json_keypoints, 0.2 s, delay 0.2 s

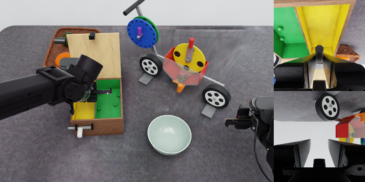R 275 -319 177, 91 0 -42, 0 100 0, 35. L 358 156 131, 60 5 -80, -4 100 4, 12. Camera -138 0 753, 63 -1 -78, 0 -100 1
{"right": {"points": [166.4, -319.8, 227.0, 275.4, -347.0, 176.6, 275.1, -291.9, 176.5]}, "left": {"points": [285.3, 149.7, 226.6, 357.1, 172.1, 131.8, 358.4, 140.2, 130.6]}}

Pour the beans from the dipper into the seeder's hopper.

{"right": {"points": [166.3, -320.0, 226.7, 275.4, -347.7, 176.5, 275.1, -291.2, 176.3]}, "left": {"points": [288.0, 157.5, 191.9, 360.8, 173.2, 97.3, 362.3, 153.3, 97.2]}}
